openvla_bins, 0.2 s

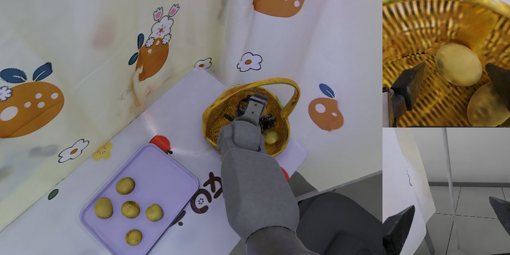R 520 -238 705, -84 -30 44, 48 -80 37, 88. L 220 -55 806, 37 -31 88, 90 36 -25, 70. Camera 753, -1 -41 -91

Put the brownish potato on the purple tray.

128 128 128 128 128 128 255 130 126 133 128 128 127 111
